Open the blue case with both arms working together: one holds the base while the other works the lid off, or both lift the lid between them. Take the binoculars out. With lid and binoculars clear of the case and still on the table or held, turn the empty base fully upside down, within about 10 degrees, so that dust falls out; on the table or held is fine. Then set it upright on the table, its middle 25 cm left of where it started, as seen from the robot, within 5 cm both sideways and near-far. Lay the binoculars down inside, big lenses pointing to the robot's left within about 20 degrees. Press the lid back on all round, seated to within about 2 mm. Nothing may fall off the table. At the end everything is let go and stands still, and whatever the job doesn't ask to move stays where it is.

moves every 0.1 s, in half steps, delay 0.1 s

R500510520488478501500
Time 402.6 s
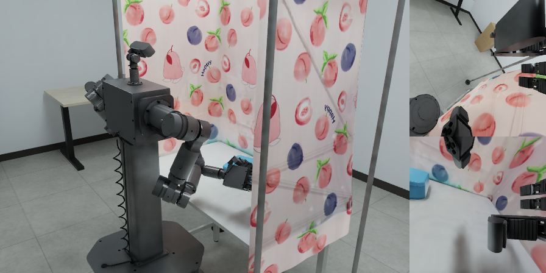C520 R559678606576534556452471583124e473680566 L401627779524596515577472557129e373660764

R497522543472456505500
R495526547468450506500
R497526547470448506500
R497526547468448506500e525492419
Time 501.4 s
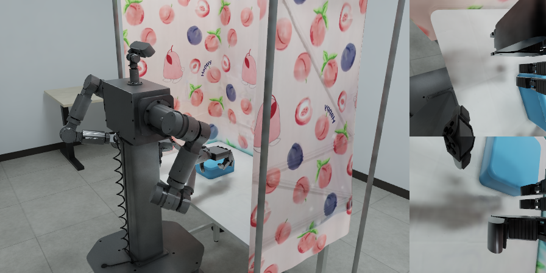C520 R513697672487597522406495467123e475680557 L447701704498597475566520572123e327654678

R559518509498484502500e587492488 L535516542498484496500
R544528517498490500500e545494505 L542514531498492498500
R527532527 L543512525
R516532530 L541510521
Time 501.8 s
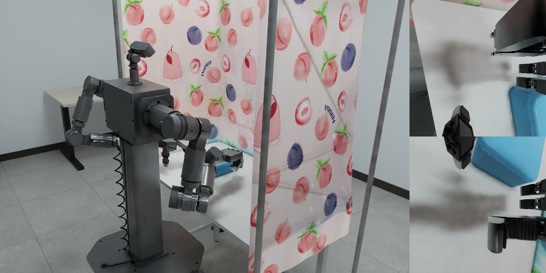C520 R526702674485597520409494459123e491680556 L455705713503596473559520578123e336658677

R512530531 L543512519
R499518528 L533508504
R487506524 L523504489
R497502527502496500500 L509502477500504498500
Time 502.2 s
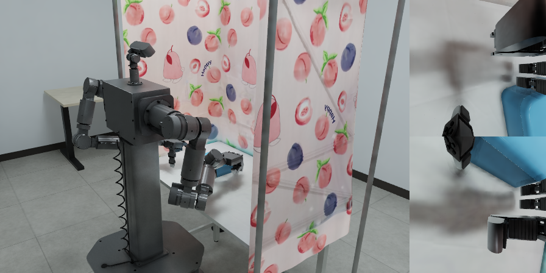C520 R527707679485597519409494459123e492679561 L462707715503596473559520579123e343662678

R509500527500492500500 L499498472500508498500
R521498524500480500500 L496500470500508500500
R528498519502470500500 L497502472500508500500
R534498518500468500500 L500500468500508500500
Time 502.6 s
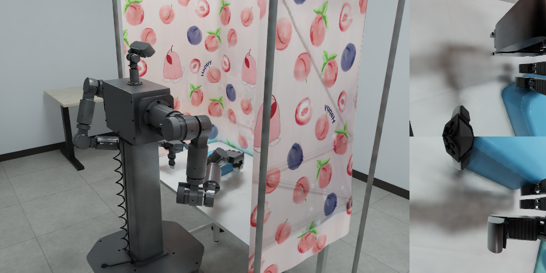C520 R530707685484597518414495450123e501677564 L463707711503597475562518576122e342663679

R538498518500468500500 L502500468500508500500
R536500518500468500500 L508500465498510500500
R539498520500468500500 L510502467498510500500
R539496522500468500500 L516502466498508500500
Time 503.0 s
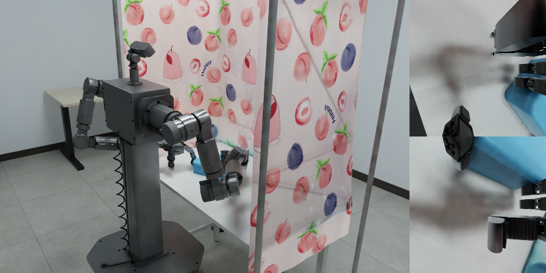C520 R538707689481597513429495430123e524666565 L464707704501597475567518572121e341663679

R537496522500466500500 L520500465498508500500
R535498524500466500500 L524500467498510500500
R536496528502468500500 L527500469500510500500
R531494506500482500500 L506494481
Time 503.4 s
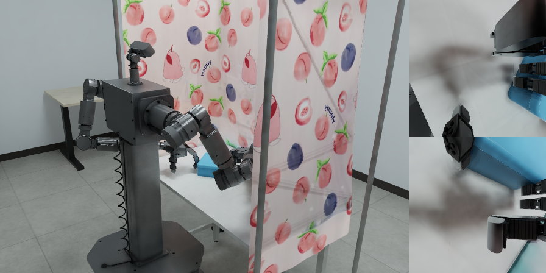C520 R546707694478597508448495415123e536655573 L468707697499597474572519567120e344664680

R521488489 L485490492
R524492479 L475490497
R523492477 L478488499
R515494488 L488496497
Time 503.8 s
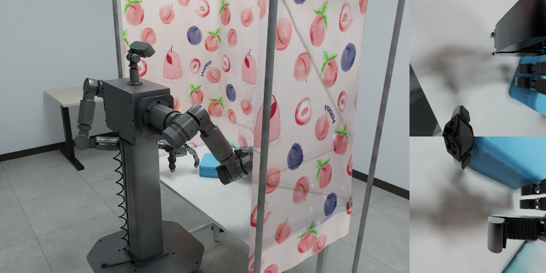C520 R549706692477597506453494412123e539651576 L466705695499596473573519566122e342663679

R504498498 L496500498
hold
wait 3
R489488459500512502500 L470492502
R478478418500526500500 L442486505
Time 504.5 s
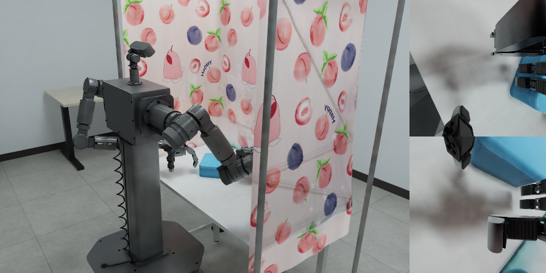C520 R550704690477597507452495412123e540650571 L464704695499596473573519566122e339662679

R478482398496530500500 L432486508502498504500
R474478400496528502500 L431484510503498506500
R464482414498532500500 L433484514503498506500
R453486423498536500500 L435484516505496507500
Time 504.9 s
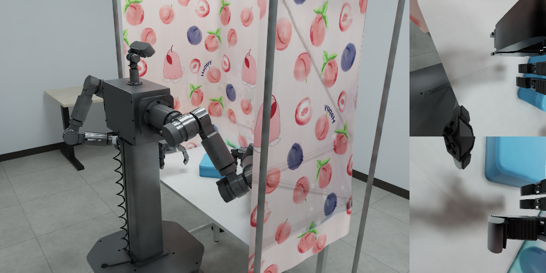C520 R545698671479597512434494425122e536655547 L450700696497597474572520567122e328656679

R433492443500538502500 L463490508505498505500
R425496463502538500500 L488498501
R419496475502538502500
R419496479502538502500
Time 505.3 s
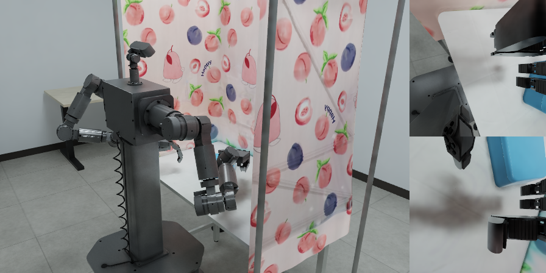C520 R532696660484597517416496446122e511669538 L444698698494597476570521568122e322651678

R415498482504538504500
R419496481504540502500
R454498489502524500500
R489500495500508500500
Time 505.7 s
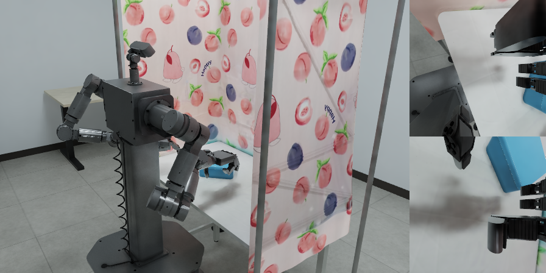C520 R516696656488597523405496470122e472678542 L444698698494597476570521568122e322651678

hold
hold
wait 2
R506524499500486500500
R510548497500472500500
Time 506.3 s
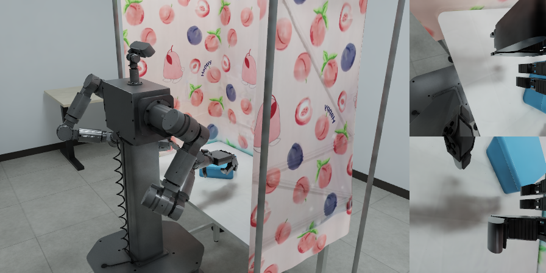C520 R515696656488597523405496470122e469677542 L444698698494597476570521568122e322651678

R509550505498478498500
R506544515498490498500
R507528523
R507514527
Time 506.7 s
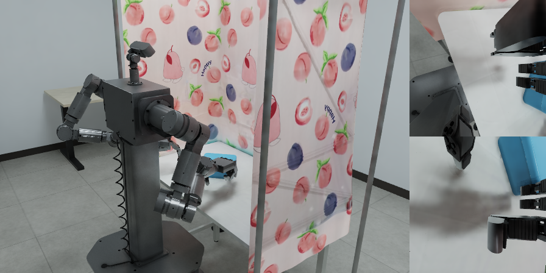C520 R516706657486597521409496458122e480677538 L444698698494597476570521568122e322651678

R507506529
R510502533
R517500538
R524500546
